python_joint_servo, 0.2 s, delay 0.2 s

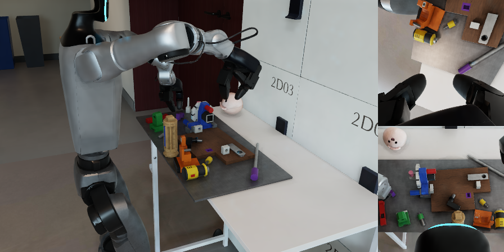R joints -106 -69 100 -13 15 47 30, 331 -163 221, -23 -7 -97, 93 26 -24, 34, tips -16 63 128, -16 106 125, -50 44 59. L joints -71 53 -96 23 -94 56 50, 324 250 45, 5 -32 -95, 63 74 -22, 53, tips 13 52 125, 14 114 132, 46 41 54. Camera -90 -920 514, 34 85 -40, 93 -37 1
right.servo_j([-1.853, -1.200, 1.747, -0.232, 0.264, 0.823, 0.524])
right.gripper.move(0.034)
right.move_thumb(-0.016, 0.063, 0.128)
right.move_index(-0.016, 0.106, 0.125)
right.move_middle(-0.050, 0.044, 0.059)
left.servo_j([-1.243, 0.923, -1.684, 0.402, -1.634, 0.980, 0.875])
left.gripper.move(0.053)
left.move_thumb(0.013, 0.052, 0.125)
left.move_index(0.014, 0.114, 0.132)
left.move_middle(0.046, 0.041, 0.054)

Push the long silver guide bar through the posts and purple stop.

right.gripper.move(0.040)
right.move_thumb(-0.016, 0.064, 0.128)
right.move_middle(-0.050, 0.044, 0.058)
left.servo_j([-1.253, 0.924, -1.674, 0.397, -1.652, 0.988, 0.898])
left.gripper.move(0.059)
left.move_index(0.014, 0.113, 0.132)
